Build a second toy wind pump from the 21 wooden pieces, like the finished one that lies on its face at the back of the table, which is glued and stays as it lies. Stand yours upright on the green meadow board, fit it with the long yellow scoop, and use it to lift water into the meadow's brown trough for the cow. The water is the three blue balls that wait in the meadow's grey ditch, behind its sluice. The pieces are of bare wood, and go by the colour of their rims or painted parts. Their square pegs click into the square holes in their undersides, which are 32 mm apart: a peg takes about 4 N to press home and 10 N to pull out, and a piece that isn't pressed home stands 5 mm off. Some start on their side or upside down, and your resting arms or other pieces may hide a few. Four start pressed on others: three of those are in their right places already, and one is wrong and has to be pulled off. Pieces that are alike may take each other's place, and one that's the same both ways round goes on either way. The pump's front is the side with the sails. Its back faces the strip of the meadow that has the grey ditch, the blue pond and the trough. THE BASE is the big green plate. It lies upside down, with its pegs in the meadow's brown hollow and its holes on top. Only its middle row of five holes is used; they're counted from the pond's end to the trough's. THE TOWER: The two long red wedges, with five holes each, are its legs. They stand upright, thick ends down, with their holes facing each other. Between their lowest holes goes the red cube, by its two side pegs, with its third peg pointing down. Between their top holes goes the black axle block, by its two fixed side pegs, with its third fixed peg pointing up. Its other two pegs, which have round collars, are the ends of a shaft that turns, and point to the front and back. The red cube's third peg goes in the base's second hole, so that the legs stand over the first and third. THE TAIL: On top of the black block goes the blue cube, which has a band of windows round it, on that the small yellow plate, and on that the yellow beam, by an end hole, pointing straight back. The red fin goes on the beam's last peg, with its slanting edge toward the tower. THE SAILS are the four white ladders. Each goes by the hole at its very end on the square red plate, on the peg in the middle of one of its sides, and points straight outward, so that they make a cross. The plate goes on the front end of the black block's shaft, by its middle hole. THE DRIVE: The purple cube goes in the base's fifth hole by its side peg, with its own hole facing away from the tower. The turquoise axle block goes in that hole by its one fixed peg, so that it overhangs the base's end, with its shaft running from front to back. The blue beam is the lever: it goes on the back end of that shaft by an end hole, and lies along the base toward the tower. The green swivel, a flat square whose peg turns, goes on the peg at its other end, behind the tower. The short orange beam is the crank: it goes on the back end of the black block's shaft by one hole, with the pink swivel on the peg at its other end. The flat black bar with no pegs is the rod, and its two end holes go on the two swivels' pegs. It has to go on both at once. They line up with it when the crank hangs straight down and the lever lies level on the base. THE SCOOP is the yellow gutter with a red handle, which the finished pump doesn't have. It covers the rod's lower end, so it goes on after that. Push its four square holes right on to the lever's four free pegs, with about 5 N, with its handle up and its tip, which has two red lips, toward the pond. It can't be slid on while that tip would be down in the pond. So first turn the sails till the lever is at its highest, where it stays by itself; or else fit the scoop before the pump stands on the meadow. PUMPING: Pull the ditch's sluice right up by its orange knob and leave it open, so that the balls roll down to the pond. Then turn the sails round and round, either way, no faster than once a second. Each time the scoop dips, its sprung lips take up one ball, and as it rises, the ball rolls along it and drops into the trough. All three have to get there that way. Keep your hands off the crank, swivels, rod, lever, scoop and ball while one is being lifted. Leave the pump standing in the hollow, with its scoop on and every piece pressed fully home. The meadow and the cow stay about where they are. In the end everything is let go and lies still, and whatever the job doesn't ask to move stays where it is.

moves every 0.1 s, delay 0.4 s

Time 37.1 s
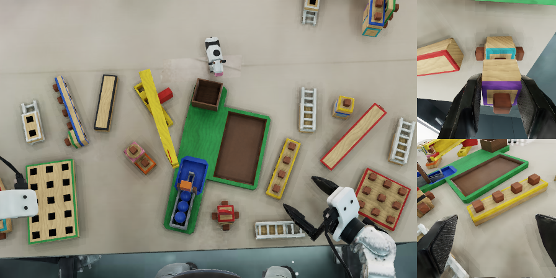C572 R547721292432531566573520565082e570701221 L400720279477597491522497402031e424670237

L502511497
L503512496498500498490
L503514495497500498490e500500502
L504515495497500498490e500500502
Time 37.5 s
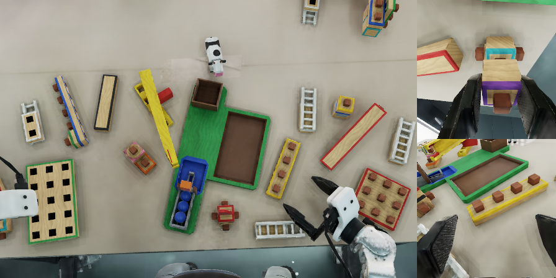C572 R547721292432531566573520565082e570701221 L400720278477597491522496403031e424669238

L505516494497500497490
L500500500500500500490
L500500500
L500502499
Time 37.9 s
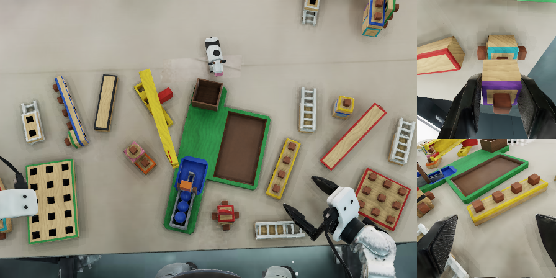C572 R547721292432531566573520565082e570701221 L400720279475597492522497403031e424669238

L500502499
L500501498
L501499498
L502499496498500498490
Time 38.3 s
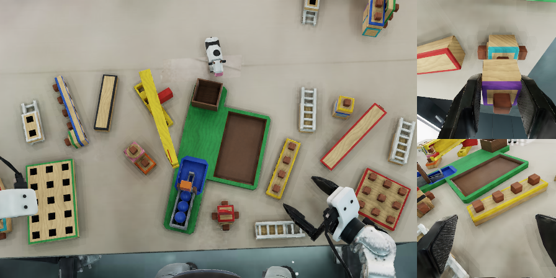C572 R547721292432531566573520565082e570701221 L400720279475597492523498403031e424667238

L504498495497500497490
L503498496
L500498499
hold
hold
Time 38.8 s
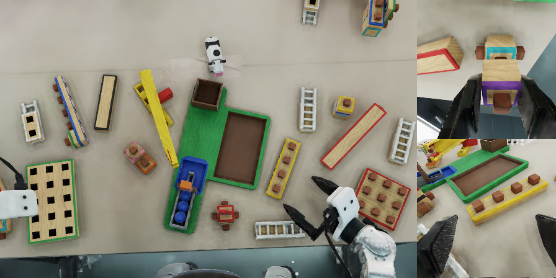C572 R547721292432531566573520565082e570701221 L400720278476597491522496403031e424667238

hold
hold
hold
hold
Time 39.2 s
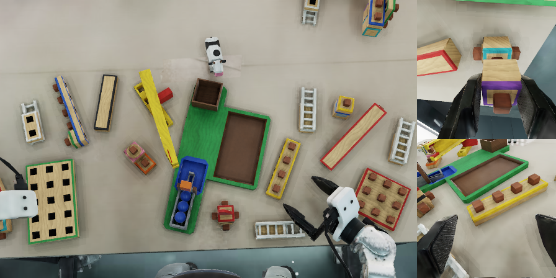C572 R547721292432531566573520565082e570701221 L401719278478597490522495403031e424667238

L500501499
L499501499
hold
hold
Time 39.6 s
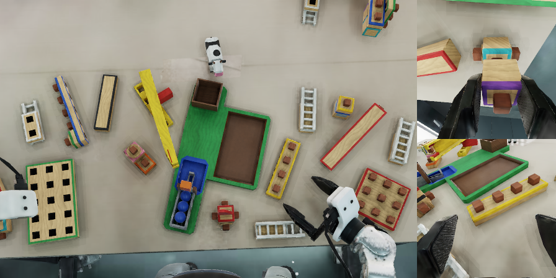C572 R547721292432531566573520565082e570701221 L401720278478597490522495403031e424667238

hold
hold
hold
L499499500500500501490
hold
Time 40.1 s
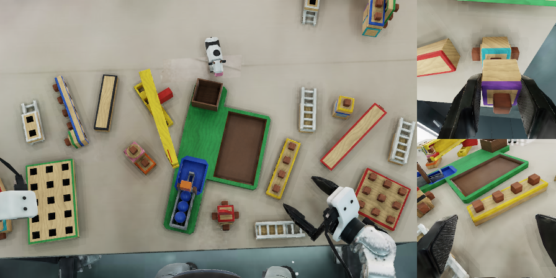C572 R547721292432531566573520565082e570701221 L401720277478597489522495403031e424667238

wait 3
L500500501
L500501502
L500502501
L500504500
L500504501
L500503503
L500503503
L500502502
L502501501
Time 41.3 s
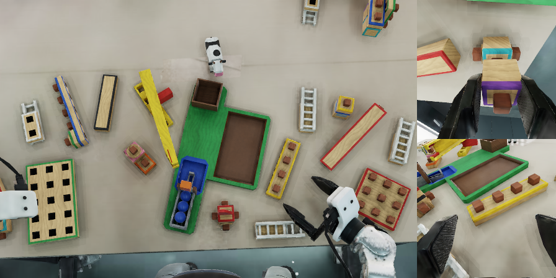C572 R547721292432531566573520565082e570701221 L401720278478597490522495403031e424667238

L504501500e500493500
L504501498e500490499
L505502496
L504504494
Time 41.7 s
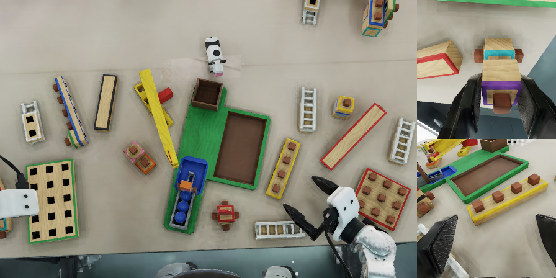C572 R547721292432531566573520565082e570701221 L401721279477597490522495403031e424668239

L502502495
L499501497
L498501499
L497501501
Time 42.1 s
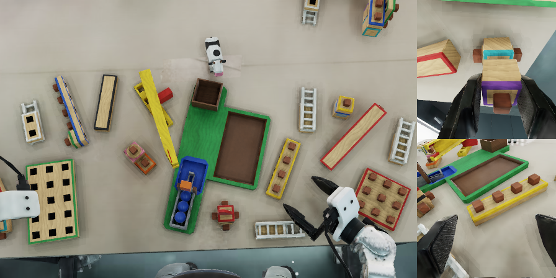C572 R547721292432531566573520565082e570701221 L401721278476596489522495403031e424666238

L496501502
L498501504
L498501504
L500500503
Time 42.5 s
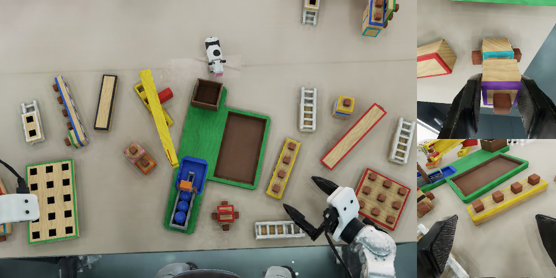C572 R547721292432531566573520565082e570701221 L400721276476597490522495403031e424665238

L502501502
L503501500
L503501500
L501501500
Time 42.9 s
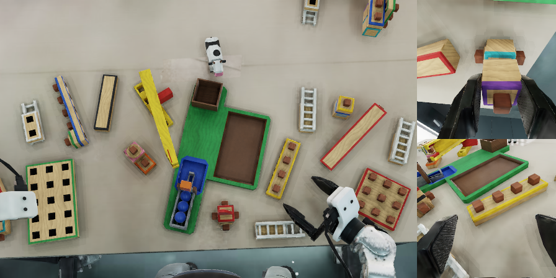C572 R547721292432531566573520565082e570701221 L400721278478597490522495403031e424666239

L500501501
hold
hold
hold
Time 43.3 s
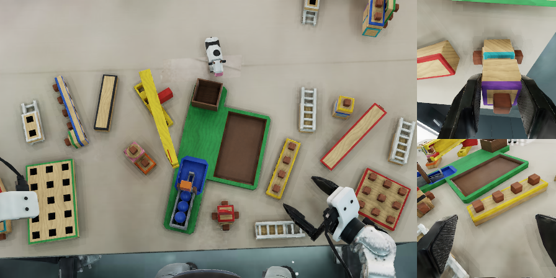C572 R547721292432531566573520565082e570701221 L400722278477597489522495403031e424666239

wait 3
L501502499
L501503499
L501505498
L501506498
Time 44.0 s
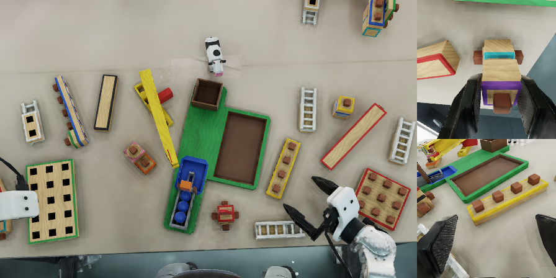C572 R547721292432531566573520565082e570701221 L400722278477597489523495403031e424666239

L502507497
L502507497499501499490
L502506497
L502505497
L502505497
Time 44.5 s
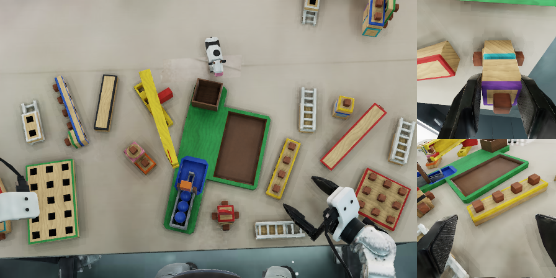C572 R547721292432531566573520565082e570701221 L400723278477597490522496403031e424667238

L502505497
L502505497
L502505497
L502505497
L502505497
L502505497
L502505497
L502505497
L502505497
L503506496
L505507495497500498490
L504507495497500498490
L504507495497500498490
L504507496498501498490
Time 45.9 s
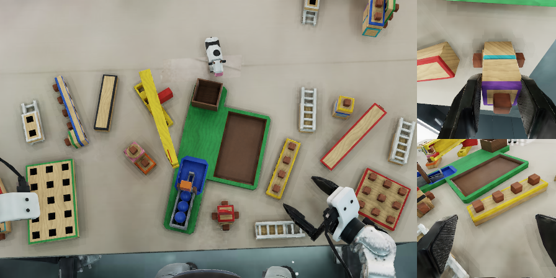C572 R547721292432531566573520565082e570701221 L400723278476597491522496402031e424667238

L505507496498501498490
L505507496498501498490
L504507496498500498490
L504507496498500498490
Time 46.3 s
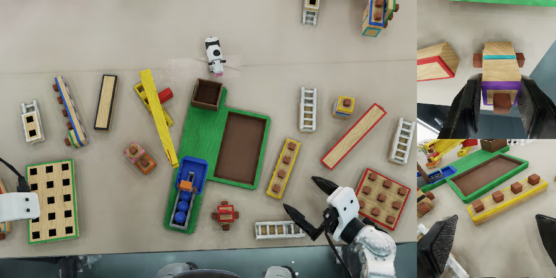C572 R547721292432531566573520565082e570701221 L400723278476597491522496403031e424667238

L504507496497500498490
L504507496497500498490
L504507496498501498490
L504507496498501498490
L505507496498501498490
L504507495
L504507495498500498490
L504508494497500498490
L505510493497500497490
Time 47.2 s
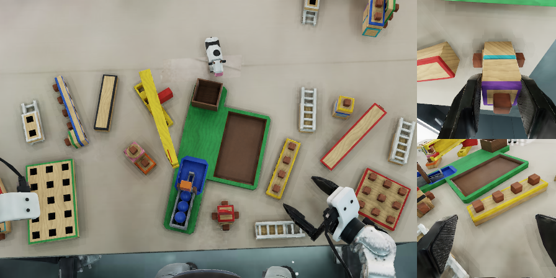C572 R547721292432531566573520565082e570701221 L400723278476597490522496402031e424667238

L504510493497500497490
L505509494497500497490
L505509494497500498490
L505509493497500498490
L505509494497500498490
L504509494497500497490
L504509493497500497490
L505509494497500497490
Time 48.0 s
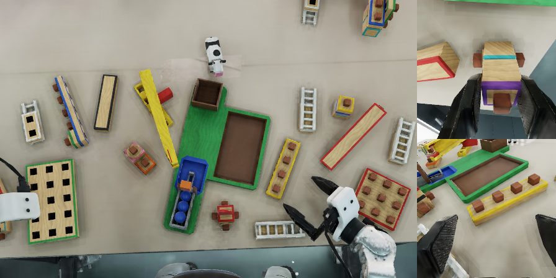C572 R547721292432531566573520565082e570701221 L400723278476597491522496402031e424667238

L505509494497500498490
L505509494497500498490
L502504497498500499490
L500499500500500500490
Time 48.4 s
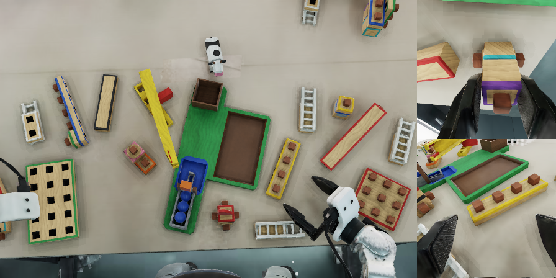C572 R547721292432531566573520565082e570701221 L400723278476597491521496402031e424667238

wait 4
L503496502503497497490
L505492505507494495490
L508486509512490492490
L509483512514489491490
L511483514516488489490
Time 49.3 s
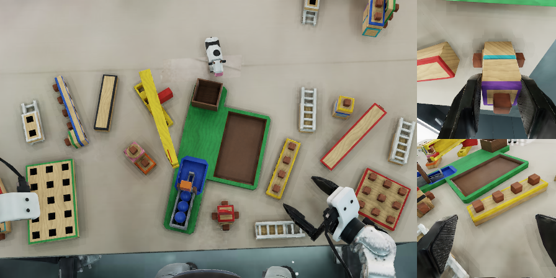C572 R547721292432531566573520565082e570701221 L400723278476597491522496402031e424666238

L511483515517487488490
L511485516517486488490
L512486517517487488490
L512489516517487488490
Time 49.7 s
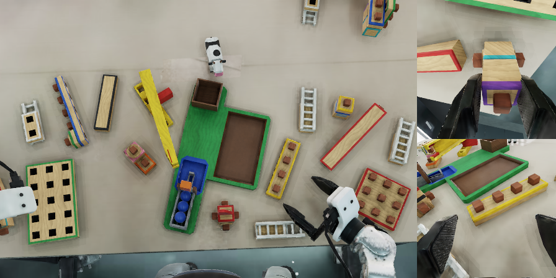C572 R547721292432531566573520565082e570701221 L402720279483599498530504405031e424663237

L511491514517486488490
L511494513516486487490
L510494512516486488490
L509494512516486488490
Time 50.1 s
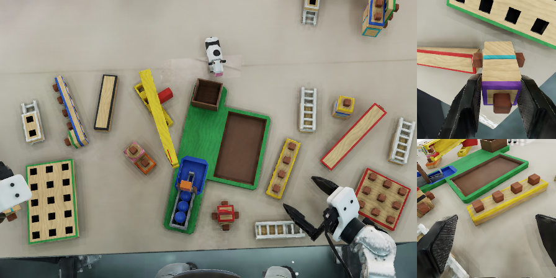C572 R547721292432531566573520565082e570701221 L406715285496598519548518414031e426655235

L508494511516486488490
L507495511515486488490
L506495511515486489490
L506494511516486489490
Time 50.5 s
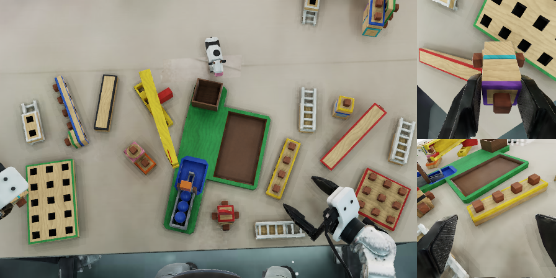C572 R547721292432531566573520565082e570701221 L409713289503594535561526426031e428650235

L506494511516486489490
L505494511516486489490
L505494510515486489490
L505494510516486489490
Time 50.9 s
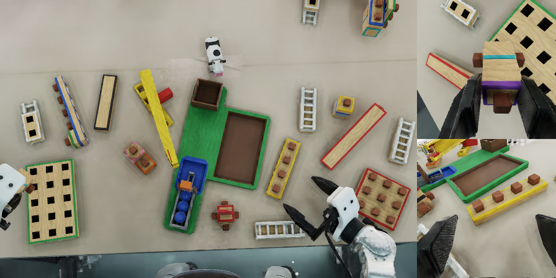C572 R547721292432531566573520565082e570701221 L413711293508584553575530442031e429648234

L505494511516486489490
L504495511516486489490
L504497510516486489490
L504499510516486489490
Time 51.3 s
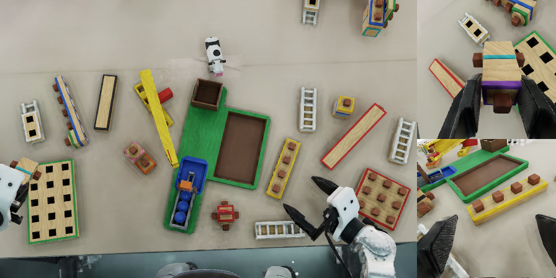C572 R547721292432531566573520565082e570701221 L416709298508570571588528462031e429648233

L505499510516486489490
L504501510516486489490
L504503510516486489490
L503508509514487490490
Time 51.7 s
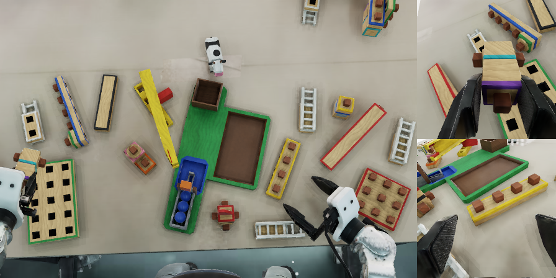C572 R547721292432531566573520565082e570701221 L419709302504554584596522482031e427651233

L503510507512489492490
L501506504508493497490
L498506502505496500490
L498507501503498501490
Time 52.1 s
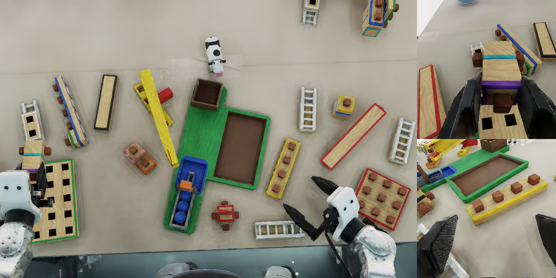C572 R547721292432531566573520565082e570701221 L422710306495536593600509502031e425659234

L500509500
L499508500501500500490
L500508500501500500490
L500509500501499500490
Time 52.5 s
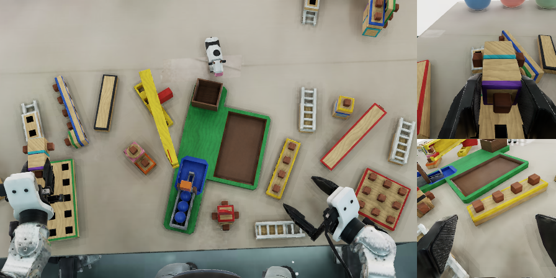C572 R547721292432531566573520565082e570701221 L422712308489528595599503511031e424667236

L500507500
L500504499
hold
hold
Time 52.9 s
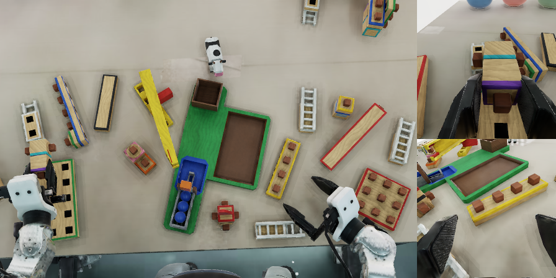C572 R547721292432531566573520565082e570701221 L422716309488526596599502512031e424671236

hold
hold
Le500510488
Le501519476
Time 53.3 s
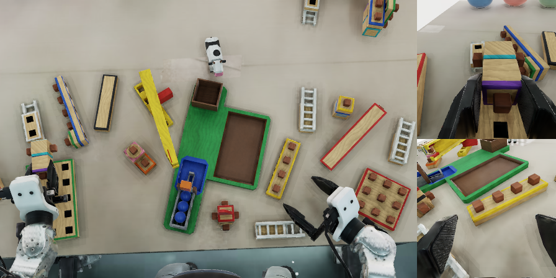C572 R547721292432531566573520565082e570701221 L422717309487526596599502513031e424673236

L500492506503501500490e503525471
L499491508e506528474
L498492506e510531476
L497496501e514534476
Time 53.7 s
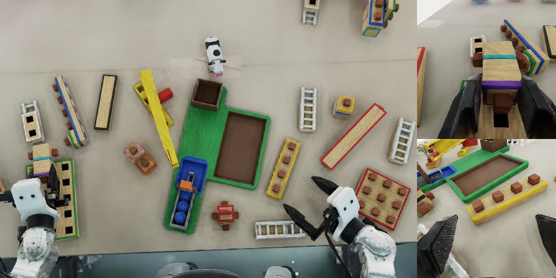C572 R547721292432531566573520565082e570701221 L423719307487528595599502513031e424674235

L495502495498499502490e518536477
L491506491497497502490e523538479
L489504492497496502490e527539483
L488505492497496502490e530538489
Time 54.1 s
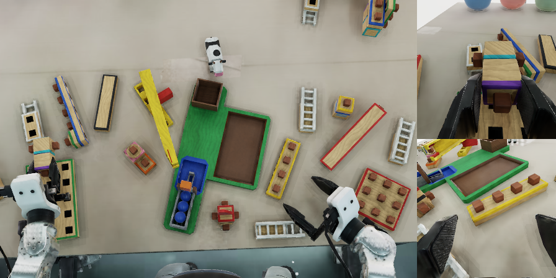C572 R547721292432531566573520565082e570701221 L424717310489523597599500511031e426684226

L489505493497496501490e533537495
L491504494498497501490e535536501
L493505494498497500490
L494506494498497499490
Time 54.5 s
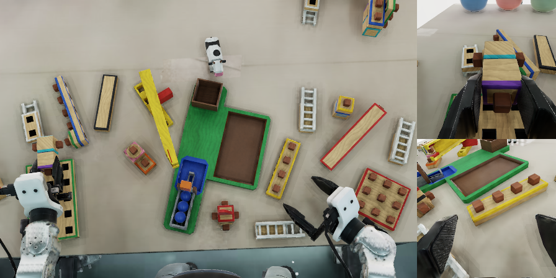C572 R547721292432531566573520565082e570701221 L425717310490524597600500510031e432695221

L498506496498498498490
L501506498499499497490
L501503499
hold
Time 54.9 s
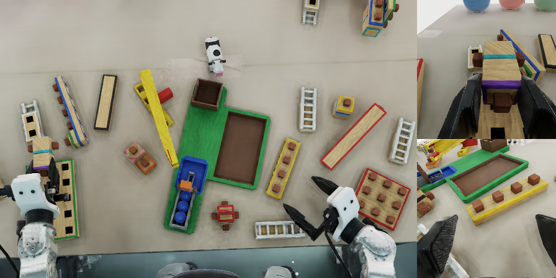C572 R547721292432531566573520565082e570701221 L423716310489524597599503511031e440703221

hold
hold
hold
hold
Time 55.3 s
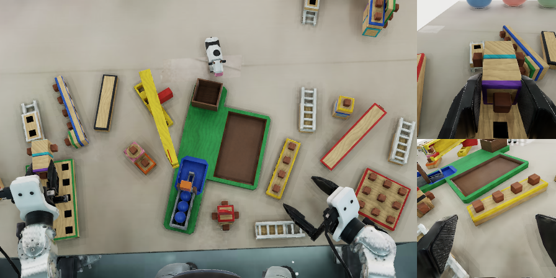C572 R547721292432531566573520565082e570701221 L423718309487525596599502512031e442705221

hold
L500502500
L500504500
L500505500
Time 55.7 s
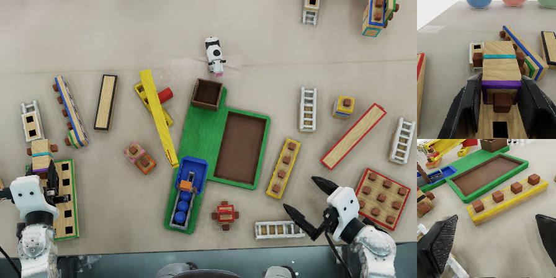C572 R547721292432531566573520565082e570701221 L423718309488525596599501512031e442705221

L500505500
L500505500
L500505500
L500506500
L500506500
L500505500
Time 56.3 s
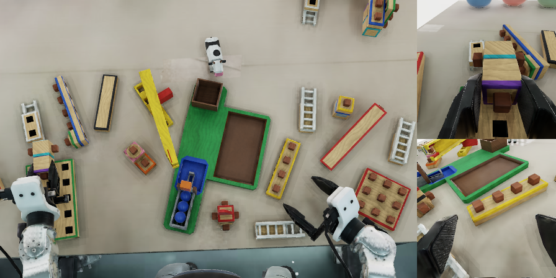C572 R547721292432531566573520565082e570701221 L423718309488525596599501512031e443706221

L500505500
L500507500499499500490
L500509499
L500507499
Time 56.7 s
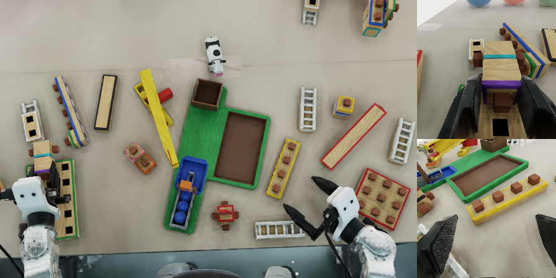C572 R547721292432531566573520565082e570701221 L423720309488525596599501512031e443706221

L500510498497499499490
L500513497496499499490
L500514497496499499490
L500516496495500498490
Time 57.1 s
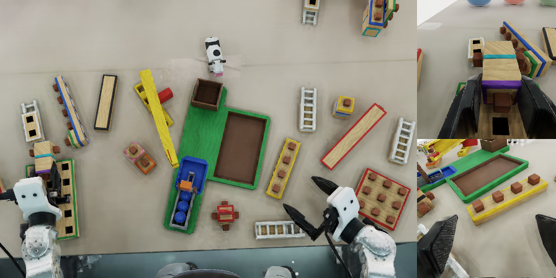C572 R547721292432531566573520565082e570701221 L423721309487524596599502513031e444707221

L500518496495500498490
L500517496495499498490
L500515496495499499490
L500515496495499498490
